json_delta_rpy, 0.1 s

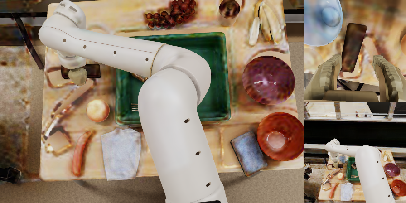R 647 152 50, 0 0 -100, -98 -17 0, 69. Camera 154 -20 1323, 28 -3 -96, -10 -99 0

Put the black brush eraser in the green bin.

{"arm": {"position": {"x": -0.1, "y": 0.1, "z": -0.5}, "grip": 0.46}}
